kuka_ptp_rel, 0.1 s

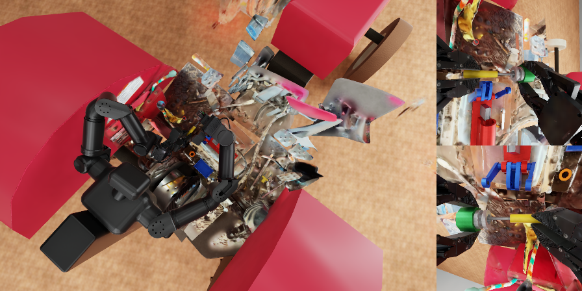R joints -87 -25 70 -65 23 -53 60, 551 22 292, 21 50 -84, -12 86 49, 48. L joints 51 162 50 -144 152 -43 70, 415 20 270, 68 1 -73, 1 -100 0, 16. Camera 324 -289 1586, 12 10 -99, 66 -76 0

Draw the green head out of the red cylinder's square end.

R: GRIP(35.8)
L: PTP_REL {A1 0.54, A2 1.68, A3 -0.49, A4 -2.50, A5 -1.47, A6 -3.89, A7 1.74}
L: GRIP(0.0)
